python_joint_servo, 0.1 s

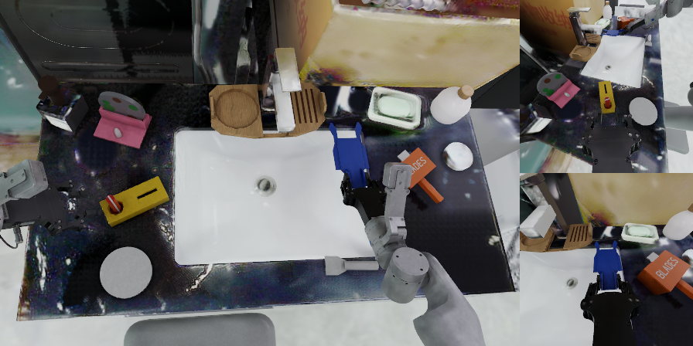R joints -28 54 0 -118 59 19 -22, 441 -343 183, 86 1 -51, 1 -100 0, 38. L joints -100 82 123 -108 -59 6 -41, 382 199 261, 27 -74 -62, -94 -34 -1, 31. Camera 161 -5 1012, 34 -14 -93, -7 -99 13
right.servo_j([-0.487, 0.946, 0.003, -2.052, 1.028, 0.326, -0.388])
right.gripper.move(0.038)
left.servo_j([-1.753, 1.423, 2.143, -1.877, -1.025, 0.106, -0.713])
left.gripper.move(0.031)

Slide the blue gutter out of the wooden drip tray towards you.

right.servo_j([-0.312, 0.925, -0.086, -1.972, 1.029, 0.370, -0.380])
right.gripper.move(0.000)
left.gripper.move(0.032)
